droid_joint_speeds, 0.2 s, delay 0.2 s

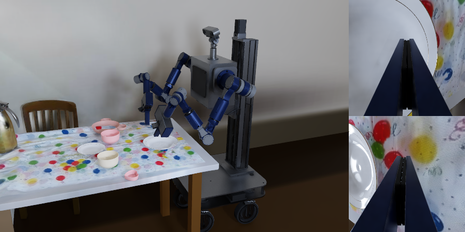R joints -57 100 72 -97 31 105 39, 487 7 74, 16 56 -81, 0 -82 -57, 0. L joints -116 -92 104 -120 -41 119 -46, 486 200 75, 15 -57 -81, 0 -82 58, 0. Torso joints 385. Base. Camera 973 1885 825, -31 -89 -34, -94 33 0

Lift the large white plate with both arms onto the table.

[-0.03, 0.25, -0.24, 0.12, -0.19, -0.19, 0.12, 0.53, 0.09, 0.38, -0.67, -0.15, -0.49, 0.24, 0.27, 0.53, 0.000, 0.000, 0.000, 0.00]
